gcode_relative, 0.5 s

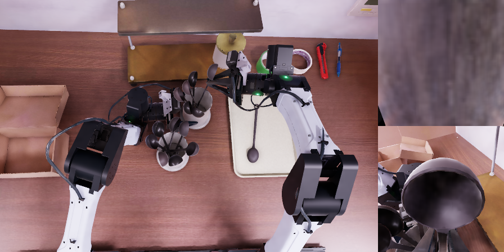R 479 -97 198, 18 94 -28, 96 -23 -16, 12. L 451 -55 50, 9 -99 -6, -100 -9 0, 84. Camera 150 2 864, 29 -5 -96, -1 -100 5

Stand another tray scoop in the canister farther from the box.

T1 G91 G1 X1.1 Y-1.6 Z-18.7 A1.0 B1.2 C-0.5 S0.0
T2 G91 G1 X0.0 Y0.0 Z0.0 A0.0 B0.0 C0.0 S70.0
